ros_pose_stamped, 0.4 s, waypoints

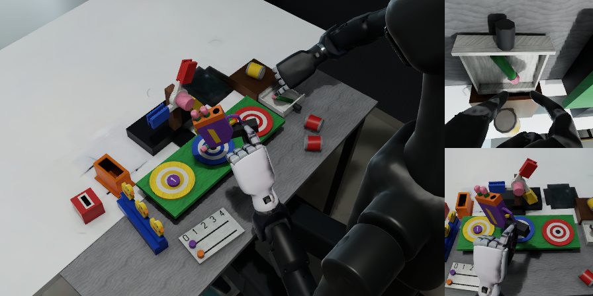R 507 -249 52, 55 12 -83, -9 99 9, 26, tips 12 97 168, 13 142 186, -2 93 119, -22 96 123, -41 100 123. L 381 44 222, 78 -62 6, 1 11 99, 28, tips 31 107 165, 32 157 173, 30 105 106, 50 108 102, 68 113 99. Camera -67 579 1036, 43 -45 -78, -72 -70 0
right_pose: {position: {x: 0.5071, y: -0.2490, z: 0.0522}, orientation: {x: -0.028, y: 0.956, z: 0.056, w: 0.287}}
right_gripper: {position: 0.0264}
right_thumb: {thumb_x: 0.0122, thumb_y: 0.0973, thumb_z: 0.1681}
right_index: {index_x: 0.0128, index_y: 0.1423, index_z: 0.1855}
right_middle: {middle_x: -0.0022, middle_y: 0.0927, middle_z: 0.1185}
right_ring: {ring_x: -0.0216, ring_y: 0.0964, ring_z: 0.1234}
right_little: {little_x: -0.0407, little_y: 0.0998, little_z: 0.1226}
left_pose: {position: {x: 0.3814, y: 0.0436, z: 0.2223}, orientation: {x: 0.602, y: 0.324, z: 0.285, w: 0.672}}
left_gripper: {position: 0.0276}
left_thumb: {thumb_x: 0.0307, thumb_y: 0.1067, thumb_z: 0.1649}
left_index: {index_x: 0.0323, index_y: 0.1569, index_z: 0.1734}
left_middle: {middle_x: 0.0304, middle_y: 0.1054, middle_z: 0.1057}
left_ring: {ring_x: 0.0505, ring_y: 0.1079, ring_z: 0.1023}
left_little: {little_x: 0.0675, little_y: 0.1134, little_z: 0.0993}

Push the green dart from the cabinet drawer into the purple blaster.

right_pose: {position: {x: 0.5177, y: -0.2504, z: 0.0516}, orientation: {x: -0.021, y: 0.955, z: 0.058, w: 0.289}}
right_gripper: {position: 0.0329}
right_thumb: {thumb_x: 0.0122, thumb_y: 0.0979, thumb_z: 0.1679}
right_index: {index_x: 0.0129, index_y: 0.1412, index_z: 0.1853}
left_pose: {position: {x: 0.3815, y: 0.0435, z: 0.2219}, orientation: {x: 0.600, y: 0.319, z: 0.284, w: 0.676}}
left_gripper: {position: 0.0044}
left_thumb: {thumb_x: 0.0309, thumb_y: 0.1060, thumb_z: 0.1650}
left_index: {index_x: 0.0323, index_y: 0.1558, index_z: 0.1733}
